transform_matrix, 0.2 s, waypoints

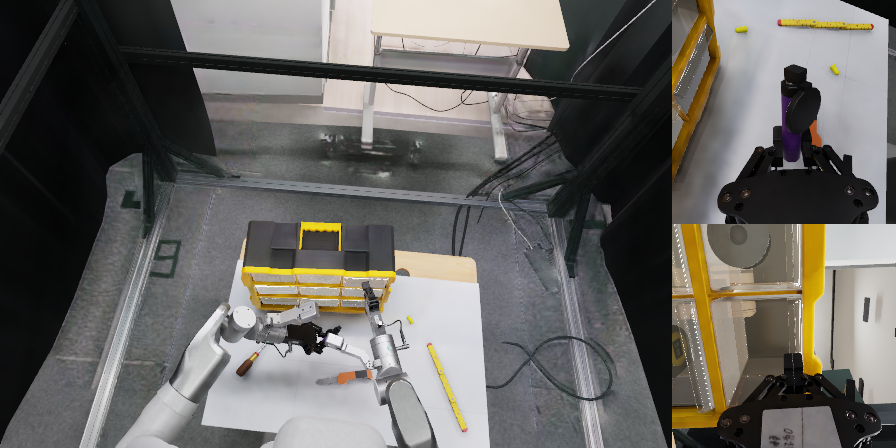R 472 -42 287, 94 33 0, 0 0 100, 0. L 356 47 169, 11 -82 -56, -94 -27 22, 16. Camera 56 15 1346, 48 3 -87, 10 -99 2
right matrix: -0.331 -0.004 0.944 0.472 0.944 -0.003 0.331 -0.042 0.001 1.000 0.005 0.287; gripper: 0.000
left matrix: 0.329 -0.938 0.108 0.356 -0.505 -0.271 -0.819 0.047 0.798 0.215 -0.563 0.169; gripper: 0.016

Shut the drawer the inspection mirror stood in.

right matrix: -0.331 -0.002 0.944 0.477 0.944 -0.002 0.331 -0.043 0.001 1.000 0.003 0.287
left matrix: 0.330 -0.938 0.108 0.356 -0.504 -0.271 -0.820 0.047 0.799 0.216 -0.562 0.169; gripper: 0.000
